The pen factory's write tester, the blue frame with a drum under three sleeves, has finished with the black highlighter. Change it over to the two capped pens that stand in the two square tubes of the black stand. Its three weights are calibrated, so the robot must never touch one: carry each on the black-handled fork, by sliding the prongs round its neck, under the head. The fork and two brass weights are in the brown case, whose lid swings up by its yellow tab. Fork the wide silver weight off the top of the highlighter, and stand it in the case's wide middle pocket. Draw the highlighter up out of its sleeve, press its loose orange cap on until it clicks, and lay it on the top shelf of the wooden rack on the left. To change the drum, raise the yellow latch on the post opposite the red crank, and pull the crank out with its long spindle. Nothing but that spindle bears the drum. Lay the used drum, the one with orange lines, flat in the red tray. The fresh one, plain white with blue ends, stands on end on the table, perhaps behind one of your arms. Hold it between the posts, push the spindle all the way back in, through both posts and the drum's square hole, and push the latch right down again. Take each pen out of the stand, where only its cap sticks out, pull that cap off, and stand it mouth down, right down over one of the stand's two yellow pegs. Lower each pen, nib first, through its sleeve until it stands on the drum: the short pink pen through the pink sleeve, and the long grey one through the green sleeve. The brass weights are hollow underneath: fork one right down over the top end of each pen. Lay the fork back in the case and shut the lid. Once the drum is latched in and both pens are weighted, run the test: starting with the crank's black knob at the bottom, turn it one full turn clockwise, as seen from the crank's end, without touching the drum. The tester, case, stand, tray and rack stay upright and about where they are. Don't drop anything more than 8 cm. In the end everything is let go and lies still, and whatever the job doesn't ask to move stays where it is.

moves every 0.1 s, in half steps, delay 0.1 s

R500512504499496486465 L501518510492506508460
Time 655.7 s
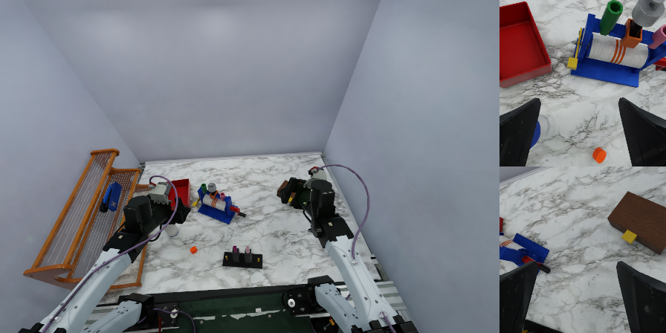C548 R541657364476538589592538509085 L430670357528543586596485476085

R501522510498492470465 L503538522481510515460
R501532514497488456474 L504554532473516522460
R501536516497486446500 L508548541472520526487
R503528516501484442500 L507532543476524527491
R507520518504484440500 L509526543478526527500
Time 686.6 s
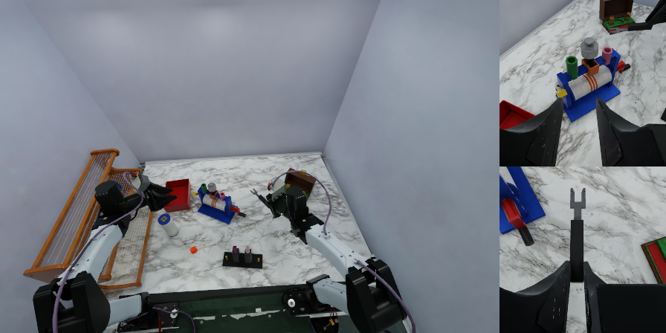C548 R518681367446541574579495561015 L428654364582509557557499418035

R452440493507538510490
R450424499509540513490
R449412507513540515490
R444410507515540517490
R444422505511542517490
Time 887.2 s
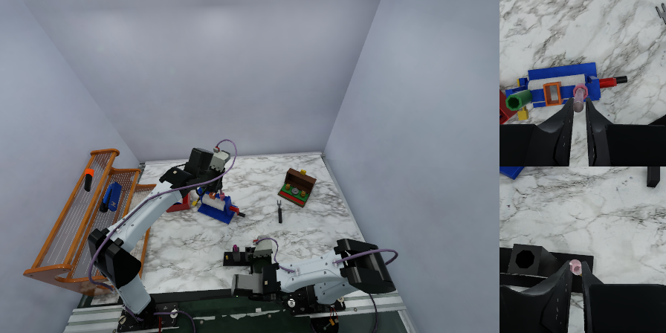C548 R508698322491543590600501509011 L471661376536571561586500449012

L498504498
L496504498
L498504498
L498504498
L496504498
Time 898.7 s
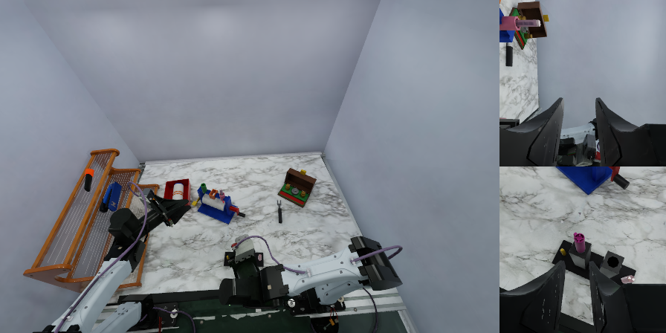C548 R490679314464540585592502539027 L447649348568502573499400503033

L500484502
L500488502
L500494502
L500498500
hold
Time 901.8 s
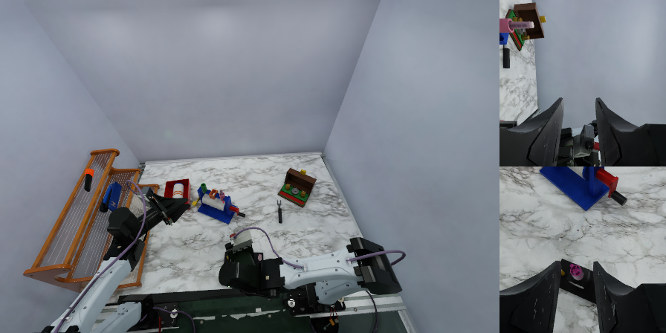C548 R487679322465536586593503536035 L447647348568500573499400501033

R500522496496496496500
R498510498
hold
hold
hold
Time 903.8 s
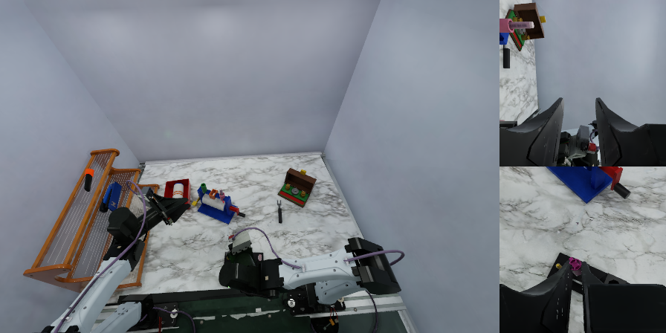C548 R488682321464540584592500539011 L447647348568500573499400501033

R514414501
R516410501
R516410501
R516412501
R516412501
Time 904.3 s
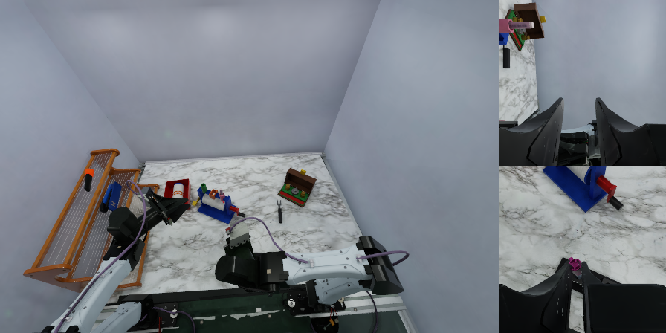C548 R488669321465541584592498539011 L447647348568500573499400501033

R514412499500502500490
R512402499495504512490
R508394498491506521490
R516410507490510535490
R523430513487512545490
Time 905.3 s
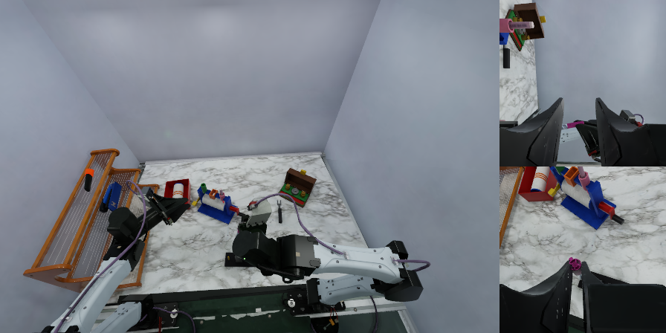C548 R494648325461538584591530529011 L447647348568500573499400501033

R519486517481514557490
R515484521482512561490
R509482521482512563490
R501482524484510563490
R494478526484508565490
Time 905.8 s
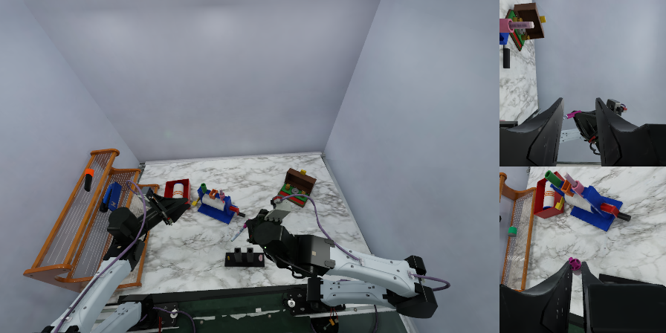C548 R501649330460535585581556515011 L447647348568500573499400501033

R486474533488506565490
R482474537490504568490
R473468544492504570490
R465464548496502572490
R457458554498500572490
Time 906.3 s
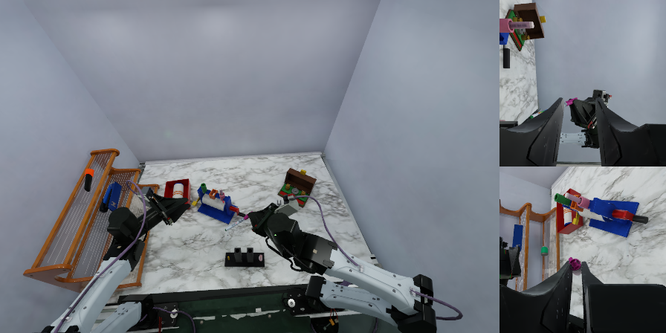C548 R502652339458530586561579502011 L447647348568500573499400501033

R450456559502498572490
R448454563502498572490
R450450565506498574490
R450442563507500577490
R450438561509500577490
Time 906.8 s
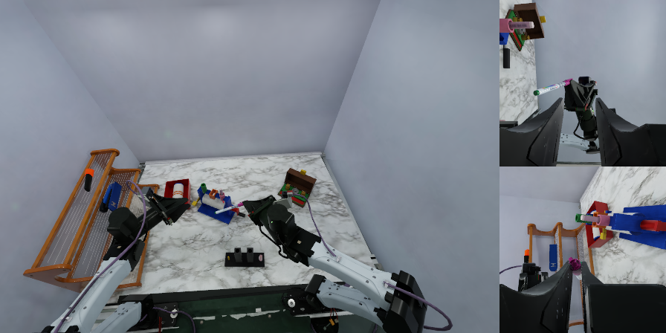C548 R496654352456520587534594496011 L447647348568500573499400501033

R462434540510500563490
R457432523511498551490
R457432509511498543490
R453440507510498535490
R458448503508498529490
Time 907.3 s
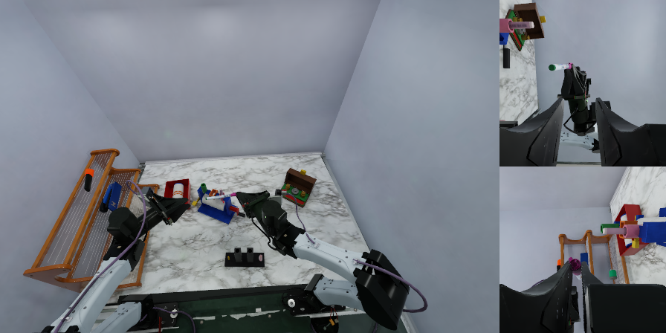C548 R488654360453509588510599495011 L447647348568500573499400501033

R466440502511500525490
R474430502513502523490
R474428502513502521490
R474430502511502521490
R474434502509502519490
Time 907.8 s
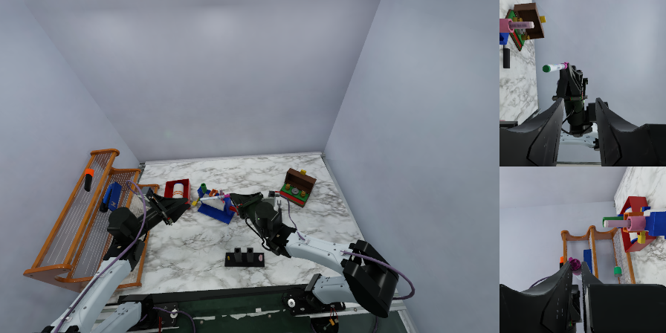C548 R484654360452508588507600495011 L447647348568500573499400501033

R474438500509502519490
R476440501509502517490
R482440501509502517490
R488442501509502517490
R490440501509502517490
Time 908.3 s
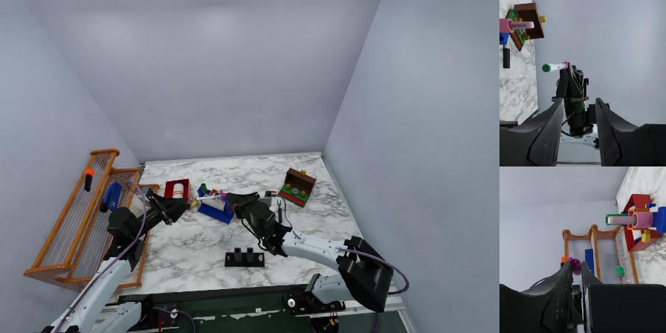C548 R481654360453507588506600495011 L447647348568500573499400501033

R490440499509502517490
R490442499509500517490
R490442499509500517490
R490442501509500517490
R490444501507500516490
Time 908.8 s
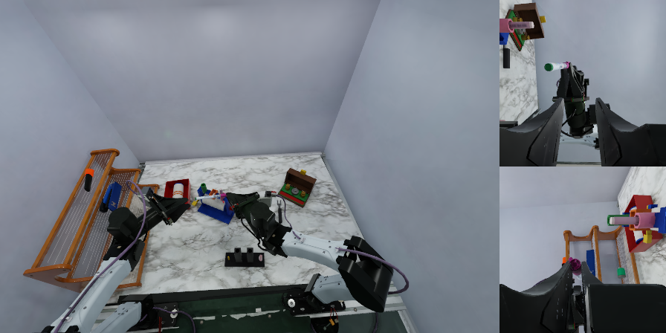C548 R481653360453506588506600496011 L447647348568500573499400501033

R490444501507500516490
R492444502507500516490
R490444501507500514490
R490446499507500514490
R490446499507500514490
R492448500507500514490
R492448500507500514490
R492448500507500514490
R492448500507500514490
R492448500507500514490
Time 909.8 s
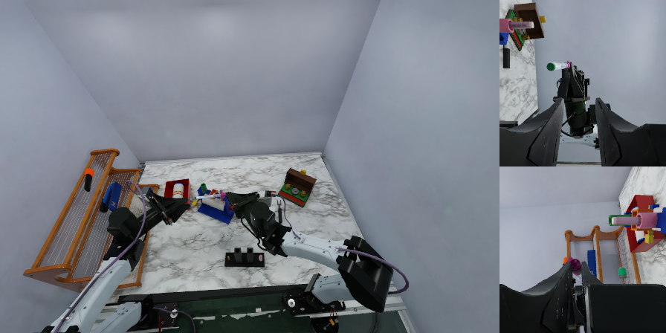C548 R481652360453506588505600496011 L447647348568500573499400501033

R492452500507500514490
R494462500505500510490
R498480500504500506490
R500492500
R500494500
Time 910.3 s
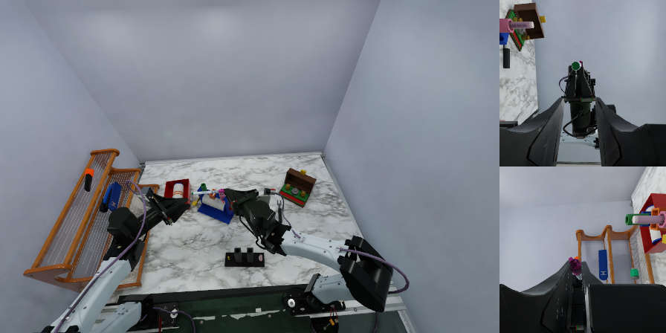C548 R480647360453501588500600499011 L447647348568500573499400501033

R500496500
R500496500
R500496500
R500496500 L507502512500500500510
R500496500 L517502523500500500510
L526502532502500500508
L530498536
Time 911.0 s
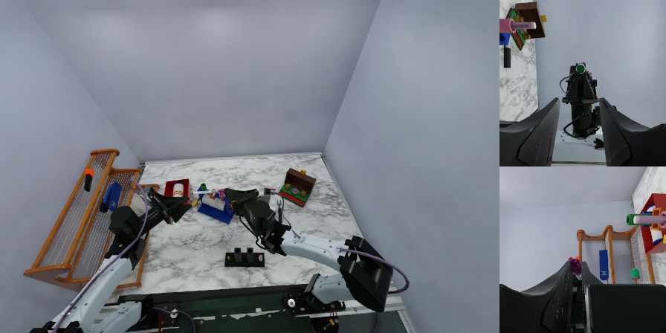C548 R480647360453501588499600499011 L448648349569501572499400502043

L518490527506496498500
L512486527508494498500
L511484525508494498500
L515484525506496498500
L511486519
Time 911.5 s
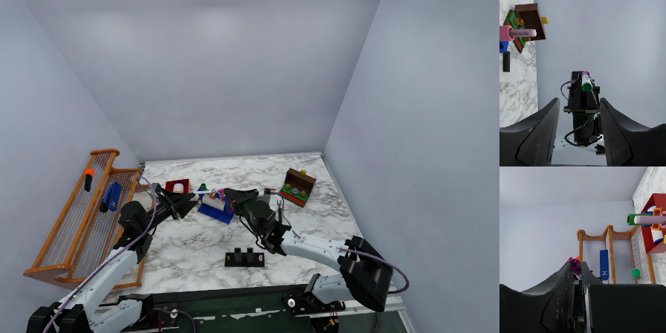C548 R480646360453500588499600499011 L452649354569501572500400502043

L509488517
L509488517504496498500
L513490517
L515490519
L511490517
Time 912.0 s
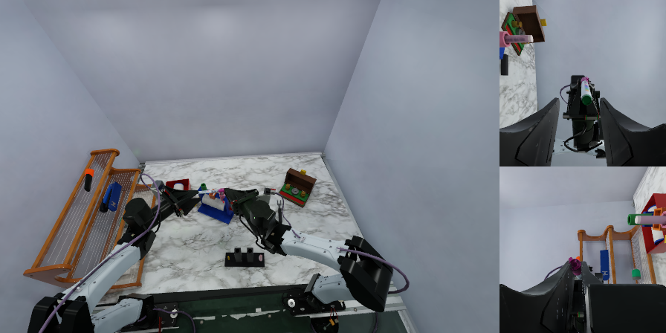C548 R480646360453500588499600499011 L454649356569501572500400502043

L505488512
L502488508
L500488504
L502488504
L502488504
L502488504
L502488504
L502490504
L502490502
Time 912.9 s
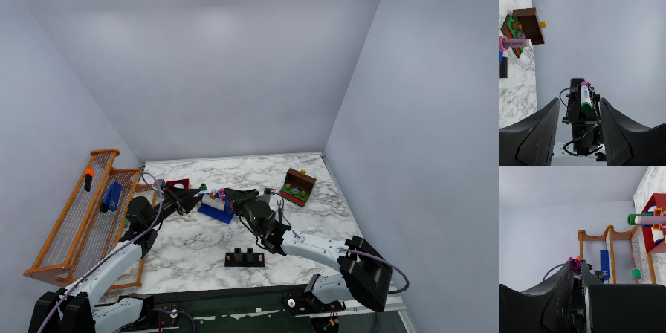C548 R480646360453500588499600499011 L455648358568501573500400502043

L500494502
hold
hold
L500498502500500500460
L500498502500500500460
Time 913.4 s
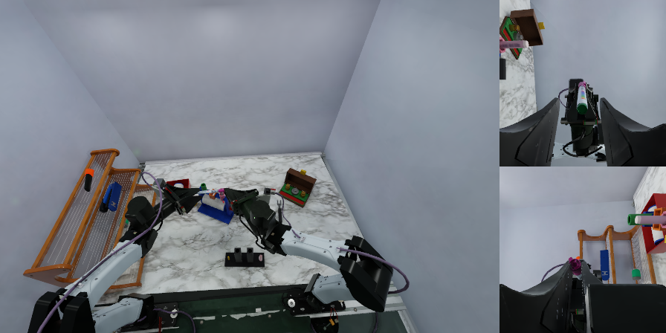C548 R480646360453500588499600499011 L455648358568500573499400500037

L500498502500500500469
L500504502498500500490
L500502500498500500490
L500504500498500500490
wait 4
R515498511500508502490 L487502509498494500490
R533496522500518502490 L477502517498488500490
R548494531500526502490 L467502524500482500490
R564494540500534502490 L460502528500478498490
R579492547500540504490 L448500533500472498490
R597492554500548504490 L435500540500466498490
R611492557500552504490 L423500542500464498490
R623492559500554504490 L413500543500462498490
R621494555500548504490 L412502537498466500490
R592498532500532502490 L429506522498478500490
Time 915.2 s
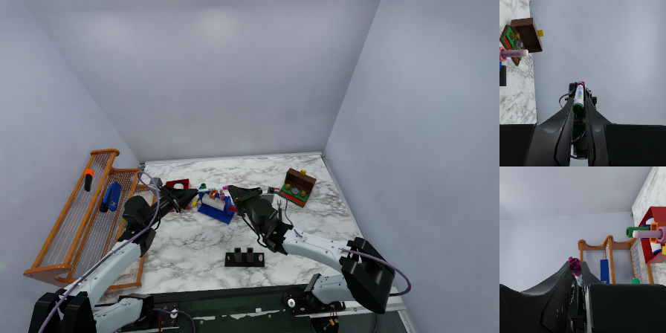C548 R487644365464499593498600500011 L450646361562498578499400499011

R529520490498498496490 L475508488496502500490
R493544476493482490490 L496508474498514500490
R485554477491478487490 L502508470498516500490
R483550475493478488490 L504508470496516500490
R485550477493478488490 L506508470496516500490
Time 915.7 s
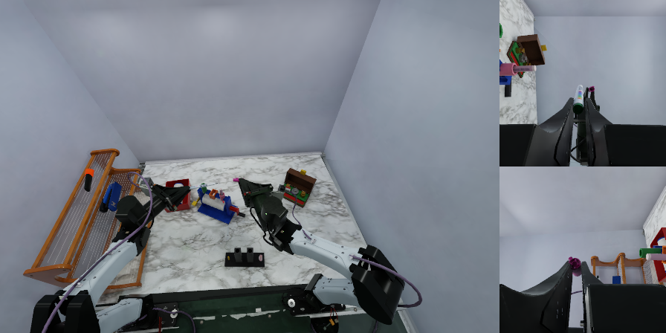C548 R493639366467494594493600504011 L444646362560499580499400499011

R485552477491480487490 L504508472496514500490
R487550479491482487490 L504508472496512500490
R489548479491484487490 L504508474496512500490
R489550479491484487490 L504508474496512500490
R493554484491486485490 L501510478496510500490
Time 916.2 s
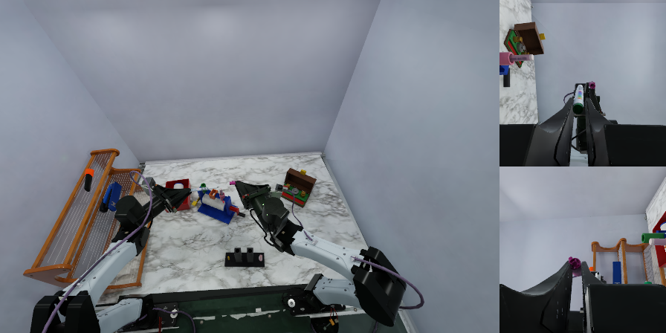C548 R490639363457493590493600504011 L446646360566498575499400499011

R495558488489490485490 L497510482496506500490
R498558492489494485490 L495510484
R502556494489496485490 L495510486
R504556496489498485490 L495510488
R504556496489498485490 L495510488
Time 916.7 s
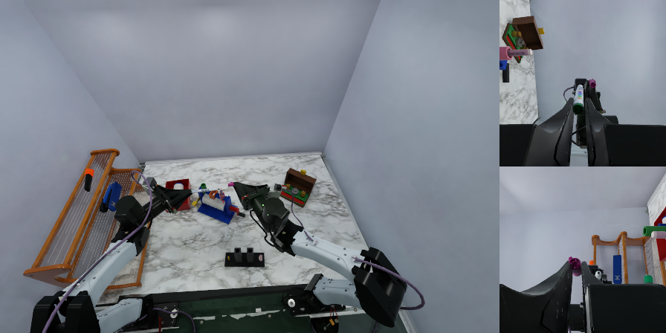C548 R489639362454493589493600504011 L447646359568498574499400498011

R504554496489498487490 L495510488
R506554496489498487490 L495510488
R506554496489498487490 L495510488
R506554496489498485490 L495510488
R506554496491498485490 L495510488
R504554496491498485490 L495512490
R504554496491498487490 L496514492
R504552496491498487490 L498518496494502500490
R506552498491498487490 L500518498494502500490
R506552498491498487490 L500516498
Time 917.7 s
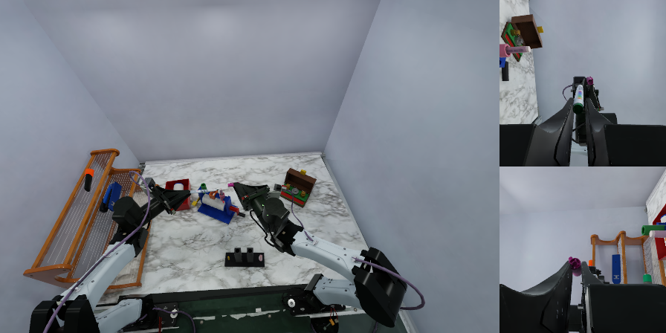C548 R489640361454494589493600503011 L446645357568498573499400498011

R506552496491498487490 L500516500
R504552496491498487490 L498516500
R504552496491498487490 L498516500
R504552496491498487490 L498516500
R506550496491498487490 L498516500
R506550496491498487490 L500516500
R506552498491498487490 L500514502
R504550496491498487490 L500510502
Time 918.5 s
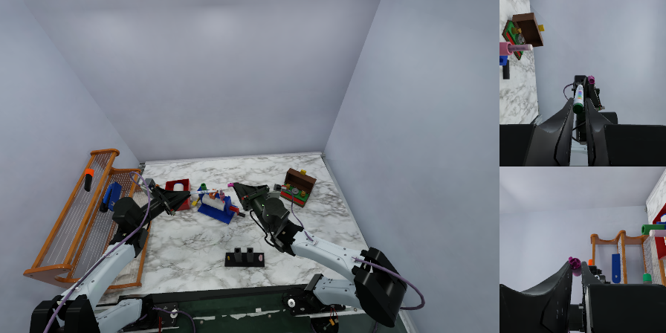C548 R489640361454494588493600503011 L446646357568499573499400499011

R504552496491498487490 L500506502
R504550496491498487490 L500506502
R503562484484500473490 L502502508501500514490
R498572472476502459490 L501498516504502528490
R496580460471504446490 L503490522507504543490
R493576453470506438490 L504474528515508551490
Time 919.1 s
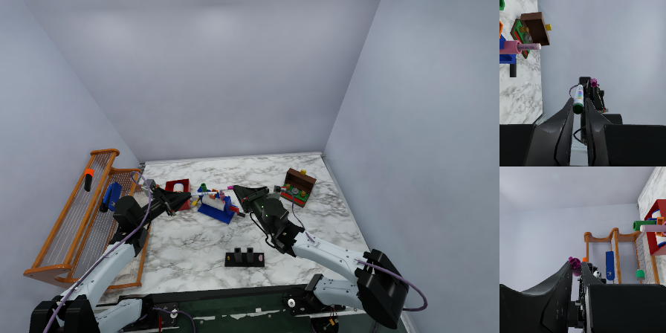C548 R488643359453501588499600499011 L446648358569504573505400501011

R497576456470508434490 L504482530515508557490
R504584458470512428490 L506500528511508559490
R510594459470512424490 L506512526507508558490
R514600459471512420490 L506510526508508561490
R514610459473512416490 L509506525510508561490
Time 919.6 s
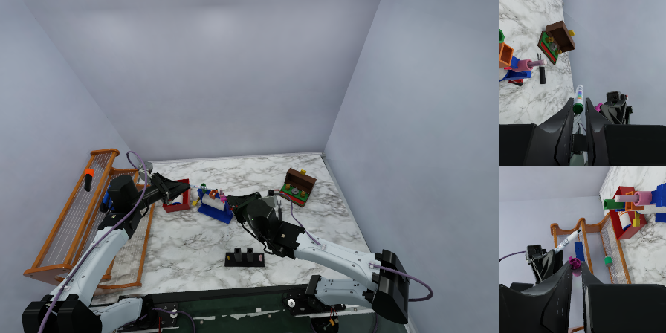C548 R482646349456526586526595485011 L445642363568519571536407491011

R517612457475512416490 L509504525510508561490
R519612453481512417490 L507504524510508561490
R521604453487510417490 L504502526510506561490
R523600455493510417490 L502502526510506563490
R525594457499508418490 L501502524510506563490
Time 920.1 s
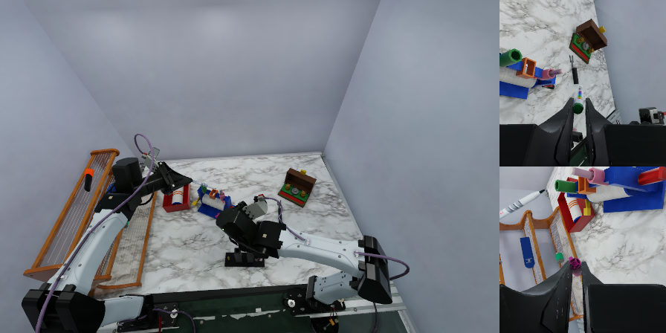C548 R476657340469547583556580476011 L447640368563534570561422483011

R528590462509506420490 L499500524510506563490
R530584464515502421490 L498500526510506563490
R530578468521500423490 L496500526510506563490
R528568472524498425490 L496500526512506563490
R528562474528496428490 L495500524512506563490
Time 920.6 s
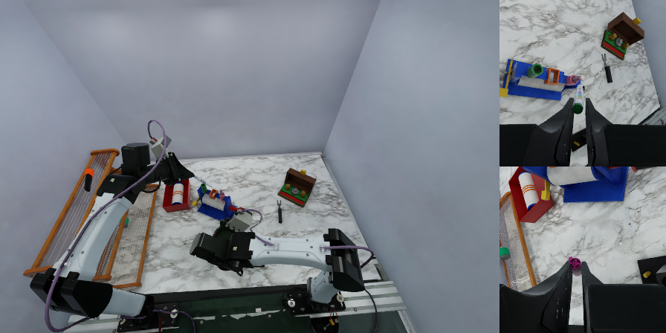C548 R472670330483553583581556480011 L448637372552549570582447476011

R532560474530496428490 L495498524512506563490
R533554476532494428490 L494494526512506563490
R533552476534494426490 L494492528512506561490
R537552480534492428490 L494504530509506559490
R539552482532492430490 L494516532505506556490
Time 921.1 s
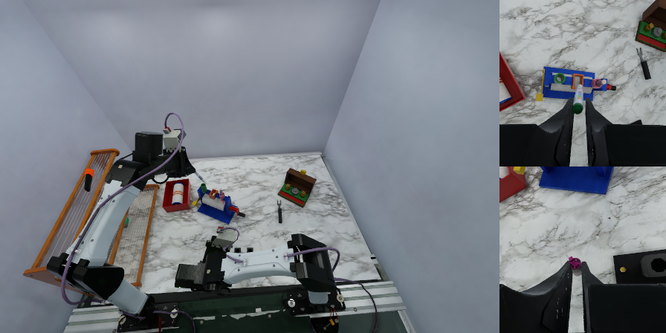C548 R468684321494546589596527492011 L448635377537559572593481468011

R544534495527494444490 L495520524501504544490
R548526507525496455490 L497528520496502532490
R549518515522498465490 L499530516495500522490
R549522517520498469490 L503524516497500514490
R549524515518498469490 L507514514499502510490
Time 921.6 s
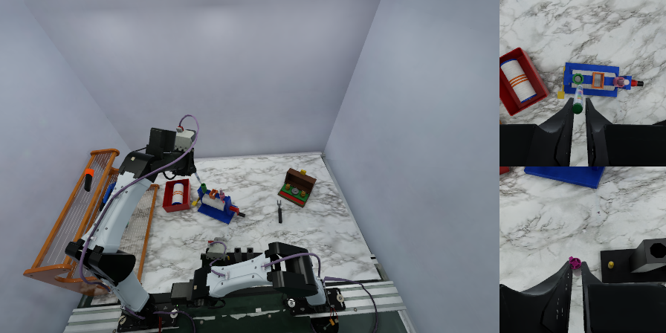C548 R469690318498541591599515495011 L447640380527567569594495468011

R551530515516498469490 L507504510502502506490
R549528515516498471490 L510500509504502506490
R549526517516498473490 L510496507504502506490
R549526517516498473490 L510496509504502506490
R545520517514498473490 L510496507504502504490
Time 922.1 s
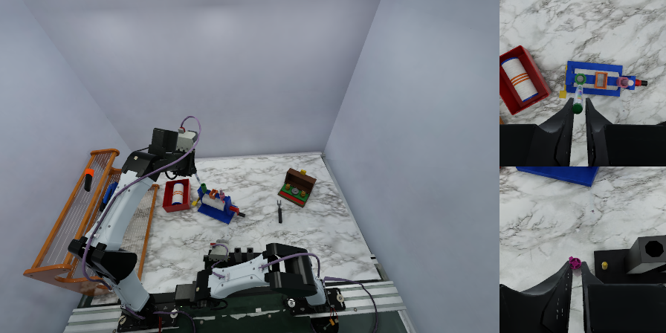C548 R471694319499540591599513496011 L447642381526568569595496468011

R545518517514498473490 L510496507504502504490
R547518517514498473490 L510496507504502504490
R551520517514498471490 L510496507504502504490
R551516519514498471490 L510496507504502504490
R547508519514498471490 L510496507504502504490
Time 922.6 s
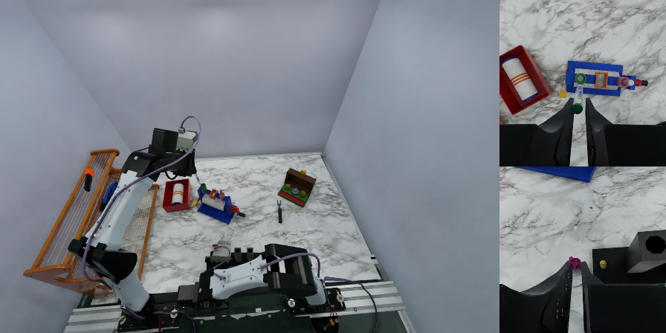C548 R472697319498540591599514496011 L447642381526568569595497468011

R545504519514498471490 L510496507
R545502519514498471490 L508496508
R547502519514498469490 L502494506
R547502519514498469490 L500494504
R547502519514498469490 L498496502
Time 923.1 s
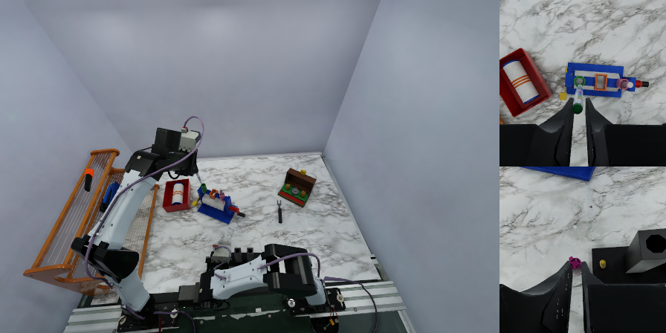C548 R471697319498540591599514496011 L448642382525568569594499467011

R547502519514498469490 L498496500
R547502519514498471490
R547502519514498471490
R547502519514498471490
R549502519514498469490
R549502519514500469490
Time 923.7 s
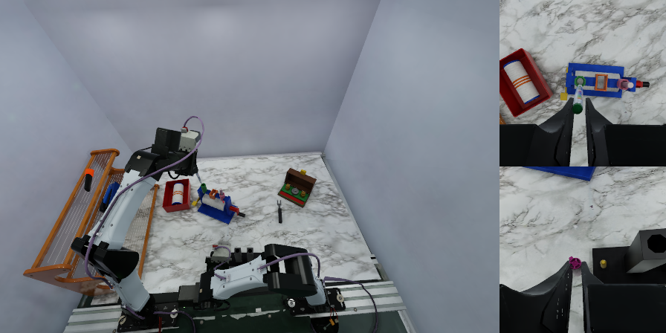C548 R471697319498540591599514496011 L448642382525568569594499467011

R549502519514500469490
R549502519514500471490
R547502519514500471490
R547500519514500471490
R547502519514500471490
R547502519514500471490
R547502519514500471490
R547500519514500471490
R547502519514500471490
R547502517514498471490
R545504515512498473490
R543504515512498473490
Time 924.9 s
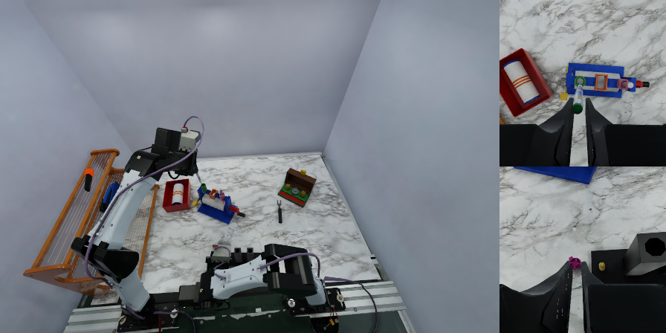C548 R472697319498539592599513497011 L448642382525568569594499467011

R539502512510500475490
R535500512509500477490
R535500512509500477490
R535500512509500477490
R535500512509500477490
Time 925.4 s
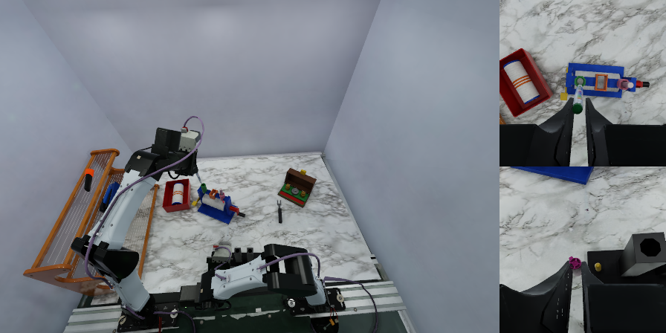C548 R473697319499539592599512497011 L448642382525568569594499467011

R535500512509500477490
R535500512509500477490
R533500512509500477490
R531500512509500479490
R529502510507500480490
R527500510507500482490
